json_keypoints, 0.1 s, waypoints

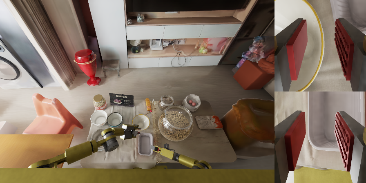R 316 -122 129, 45 56 -69, -5 -76 -65, 27. L 451 -14 105, 36 -52 -77, -82 21 -53, 25. Base. Camera 60 1 1022, 66 0 -75, 0 -100 0
{"right": {"points": [261.7, -189.0, 212.6, 317.0, -103.7, 144.6, 314.9, -139.8, 114.0]}, "left": {"points": [407.2, 48.8, 197.5, 432.2, -9.2, 93.0, 469.4, -18.7, 117.0]}, "base": [0.0, 0.0, 0.000]}

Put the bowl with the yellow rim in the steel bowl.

{"right": {"points": [260.8, -188.3, 212.4, 316.1, -103.3, 144.1, 314.0, -138.9, 114.0]}, "left": {"points": [412.1, 54.0, 187.4, 436.4, -4.0, 82.5, 475.2, -14.0, 107.6]}, "base": [0.0, 0.1, 0.000]}
